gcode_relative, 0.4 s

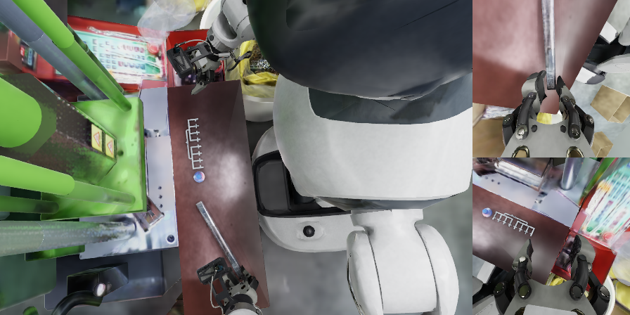R 315 -235 110, 66 30 -69, 43 -90 2, 75. L 222 287 37, 0 -47 -88, -88 -41 22, 18. Camera 217 159 937, -2 -20 -98, -100 10 0

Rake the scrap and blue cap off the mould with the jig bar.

T1 G91 G1 X-13.0 Y90.7 Z-33.3 A-1.4 B4.0 C5.4 S44.6
T2 G91 G1 X9.1 Y6.2 Z-13.8 A2.4 B-11.6 C-5.3 S0.0
